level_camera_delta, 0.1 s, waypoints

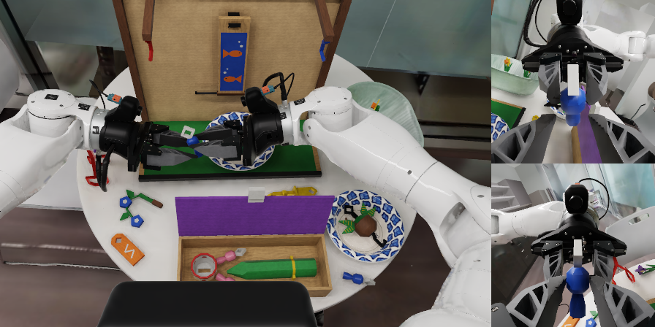R -53 607 429, -99 14 -4, 2 38 93, 19. L -58 626 422, 99 11 -5, 0 -39 -92, 29. Camera 847, 5 84 54, 100 -6 0

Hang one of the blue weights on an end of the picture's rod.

R500500500500501500481 L502500499500500500471
